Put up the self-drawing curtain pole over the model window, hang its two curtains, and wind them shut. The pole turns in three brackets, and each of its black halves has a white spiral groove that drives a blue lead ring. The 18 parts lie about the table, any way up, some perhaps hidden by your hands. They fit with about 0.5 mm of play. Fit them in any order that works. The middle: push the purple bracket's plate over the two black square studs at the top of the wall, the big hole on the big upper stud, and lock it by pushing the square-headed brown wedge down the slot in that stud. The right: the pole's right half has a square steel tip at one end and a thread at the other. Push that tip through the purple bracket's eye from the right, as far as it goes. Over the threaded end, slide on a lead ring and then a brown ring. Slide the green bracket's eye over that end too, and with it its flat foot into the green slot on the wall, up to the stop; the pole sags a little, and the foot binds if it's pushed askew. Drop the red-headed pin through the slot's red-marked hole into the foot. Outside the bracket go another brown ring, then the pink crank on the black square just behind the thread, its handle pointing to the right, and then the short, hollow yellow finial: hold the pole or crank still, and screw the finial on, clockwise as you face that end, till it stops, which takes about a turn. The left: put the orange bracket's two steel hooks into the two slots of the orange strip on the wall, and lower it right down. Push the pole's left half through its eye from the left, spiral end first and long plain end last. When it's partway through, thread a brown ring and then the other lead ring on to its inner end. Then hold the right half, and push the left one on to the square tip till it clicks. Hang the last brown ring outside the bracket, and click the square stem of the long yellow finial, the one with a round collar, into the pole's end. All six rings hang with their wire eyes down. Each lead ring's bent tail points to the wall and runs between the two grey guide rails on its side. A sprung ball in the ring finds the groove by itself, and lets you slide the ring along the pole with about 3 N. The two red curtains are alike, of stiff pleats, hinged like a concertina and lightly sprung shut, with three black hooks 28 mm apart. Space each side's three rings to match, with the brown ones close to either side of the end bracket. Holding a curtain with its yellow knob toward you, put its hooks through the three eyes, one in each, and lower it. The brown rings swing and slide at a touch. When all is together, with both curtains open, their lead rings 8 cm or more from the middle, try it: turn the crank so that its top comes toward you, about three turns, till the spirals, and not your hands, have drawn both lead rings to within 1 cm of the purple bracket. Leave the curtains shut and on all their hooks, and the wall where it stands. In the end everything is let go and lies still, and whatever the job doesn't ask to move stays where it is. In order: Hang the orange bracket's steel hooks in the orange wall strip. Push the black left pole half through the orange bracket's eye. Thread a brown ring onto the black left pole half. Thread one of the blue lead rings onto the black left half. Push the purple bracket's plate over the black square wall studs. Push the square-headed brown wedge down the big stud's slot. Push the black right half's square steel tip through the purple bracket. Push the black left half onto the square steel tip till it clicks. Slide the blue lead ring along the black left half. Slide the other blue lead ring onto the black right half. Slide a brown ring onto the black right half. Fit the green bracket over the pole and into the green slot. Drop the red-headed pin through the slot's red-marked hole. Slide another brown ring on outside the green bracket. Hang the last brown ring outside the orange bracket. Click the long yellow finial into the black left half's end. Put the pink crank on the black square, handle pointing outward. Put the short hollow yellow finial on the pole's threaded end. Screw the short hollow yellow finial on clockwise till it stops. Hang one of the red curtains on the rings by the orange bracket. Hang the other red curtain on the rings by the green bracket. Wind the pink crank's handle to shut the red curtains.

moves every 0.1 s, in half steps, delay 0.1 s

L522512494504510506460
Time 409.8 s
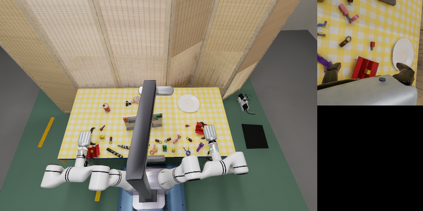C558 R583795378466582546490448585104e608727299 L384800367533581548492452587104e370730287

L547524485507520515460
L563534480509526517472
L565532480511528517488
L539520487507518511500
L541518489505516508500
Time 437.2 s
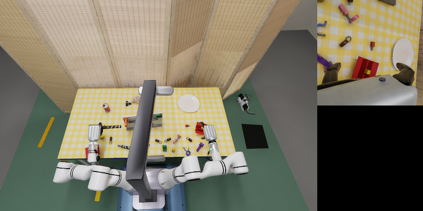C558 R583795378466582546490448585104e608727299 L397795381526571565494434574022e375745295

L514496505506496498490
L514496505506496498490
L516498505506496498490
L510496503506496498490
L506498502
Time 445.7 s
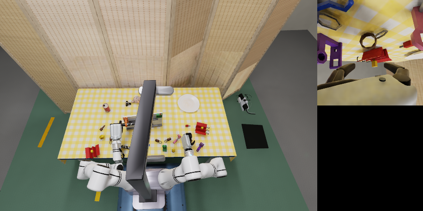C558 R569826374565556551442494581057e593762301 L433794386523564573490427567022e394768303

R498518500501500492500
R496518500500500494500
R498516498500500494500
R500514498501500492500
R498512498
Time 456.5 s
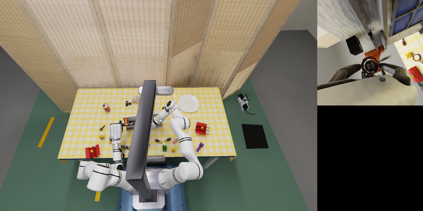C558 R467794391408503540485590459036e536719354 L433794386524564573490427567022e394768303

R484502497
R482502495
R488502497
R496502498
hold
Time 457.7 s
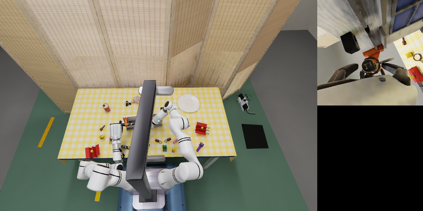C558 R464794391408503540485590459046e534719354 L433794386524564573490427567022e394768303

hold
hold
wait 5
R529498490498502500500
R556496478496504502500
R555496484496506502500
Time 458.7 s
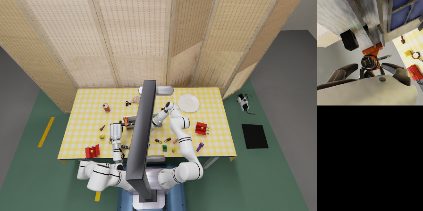C558 R468795388408504540486590458046e536717354 L433794386524564573490427567022e394768303

R539500491490518505485 L500502500500502498490
R531502492481528509485
R539508487479532509494
R545510483479532511500
R556514478477532510500
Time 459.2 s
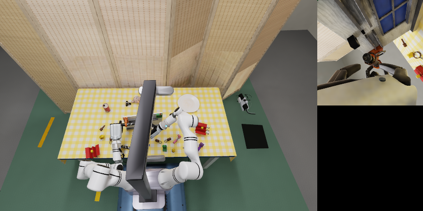C558 R478796383417505556472582450036e548711354 L433794386525564573490427567022e394768303

R560516476477532508500
R562518476479530509500
R562520476481528509500
R547516483486520505500
R547514481488520505500
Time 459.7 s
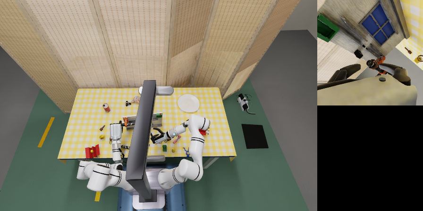C558 R493801376432511573453569445036e563713352 L433794386525564573490427567022e394768303

R556518478485522507500
R556522476486522505500
R554518478487520507500
R560520476483522507500
R560520474484520505500
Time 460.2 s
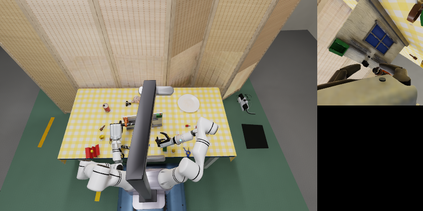C558 R506805370445517582440559447036e574717348 L433794386525564573490427567022e394768303

R558520472485520507500
R560522472485522507500
R560524472486522505500 Le499496510
R558522474485520507500 Le499496510
R560524472485522507500
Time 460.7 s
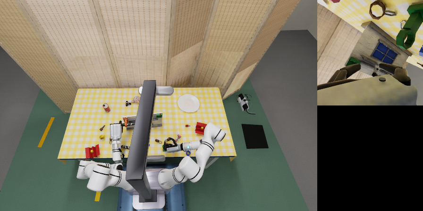C558 R522811363460526588427549452036e585723341 L433794386525564573490427567022e394767303

R558524472485520507500
R558524472483520507500
R560524470485522507500
R554522472486520505500
R554524474483520507500
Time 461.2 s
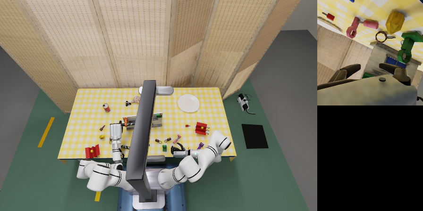C558 R537817355475537589416538461036e593731332 L433794386525564573490427567022e394767304

R558524474485522507500
R550522475488520505500
R548522477485522507500
R554524476483526509500
R539520481488518505500
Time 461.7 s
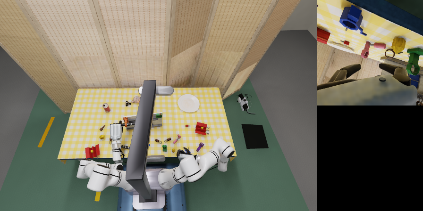C558 R550823349489549587408527473036e598738323 L433794386525564573490427567022e394767304

R531516486488516505500
R533516486485520507500
R533518484488520505500
R527516488490518505500
R521514491490516503500
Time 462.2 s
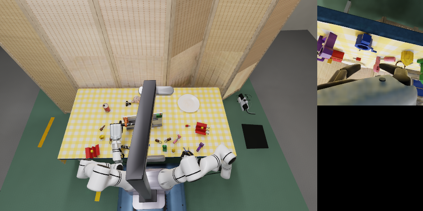C558 R558828344500559581403519486036e600742315 L433794386525564573490427567022e394767304

R517510493490514503500
R514510495492512503500
R512508497494510502500
R508508497492512503500
R508510497488516505500
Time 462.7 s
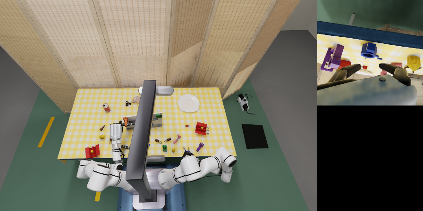C558 R562830343506565575401515495036e601744312 L433794386525564573490427567022e394767304

R510512497488520505500
R508510499492514503500 Le499496510
R504506500496506500500 Le499496510
hold
hold
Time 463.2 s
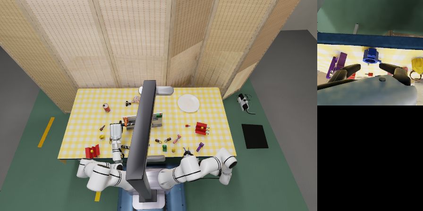C558 R563832342511571569401512504036e602744311 L433794386525564573490427567022e394767305

R506500502
R504500502
hold
hold
hold
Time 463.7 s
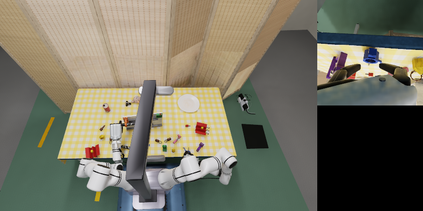C558 R563832342512571569401512505036e601744311 L433794386525564573490427567022e394767305

R500512498
R500522498
R496524498
R496512500
R498508500
R498512500
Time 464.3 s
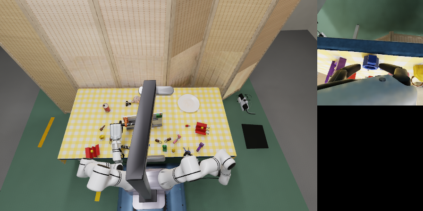C558 R563836342512571569401513505036e600748310 L433794386525564573490427567022e394767305

R496514500
R496512500
R498512500
R498508500
R498504500
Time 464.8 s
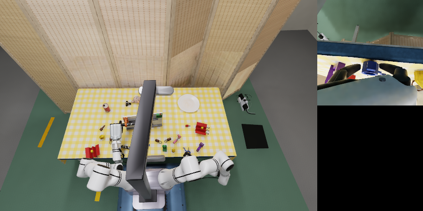C558 R563840342512571569401513505036e599751309 L433794386525564573490427567022e394767305

R498500500500500502466
R498500498500500502466
R496500498500500502488
R496500498500500502488
R498500500500500500488
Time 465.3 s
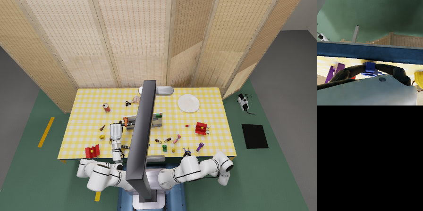C558 R563840342512571569401512505016e599751308 L433794386525564573490427567022e394767305

hold
hold
hold
hold
R500454502
R500408502
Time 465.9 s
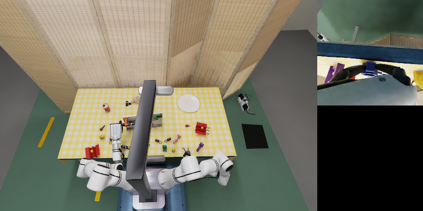C558 R563838342512571569401512505016e599749309 L433794386525564573490427567022e394767305

R499408508485504509490
R497430510471508516490
R497438518471508516490
R495442518471508516490
R491444521471510516490
